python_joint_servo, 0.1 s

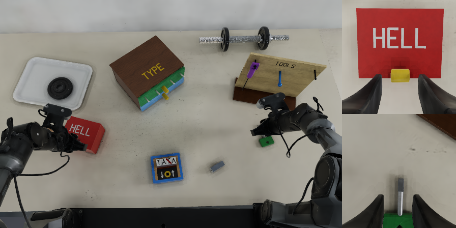R joints -14 92 -39 22 30 -51, 281 -337 54, 24 9 -97, 31 -95 -1, 30. L joints 5 73 -35 -9 42 27, 233 297 111, 24 -7 -97, -29 -96 0, 40. Camera -1 -4 865, 38 -2 -92, -3 -100 1
right.servo_j([-0.242, 1.601, -0.677, 0.389, 0.519, -0.887])
right.gripper.move(0.030)
left.servo_j([0.081, 1.270, -0.607, -0.157, 0.737, 0.479])
left.gripper.move(0.040)

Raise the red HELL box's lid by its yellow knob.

right.gripper.move(0.029)
left.servo_j([0.074, 1.320, -0.567, -0.174, 0.642, 0.494])
